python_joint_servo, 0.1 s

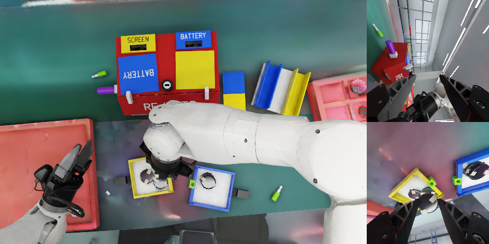R joints 1 -85 -30 -88 -145 -6 -57, 232 99 80, -41 16 -90, -50 -86 7, 40. L joints 95 -10 -23 -97 -148 -5 -81, 301 284 172, 84 -48 26, -22 13 97, 54. Camera 301 -1 868, 9 5 -99, 0 -100 -5
right.servo_j([0.011, -1.484, -0.530, -1.528, -2.536, -0.097, -0.999])
right.gripper.move(0.040)
left.servo_j([1.650, -0.166, -0.396, -1.689, -2.576, -0.092, -1.417])
left.gripper.move(0.054)

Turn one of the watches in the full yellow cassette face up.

right.servo_j([0.068, -1.630, -0.547, -1.577, -2.670, -0.273, -0.969])
right.gripper.move(0.026)
left.gripper.move(0.055)
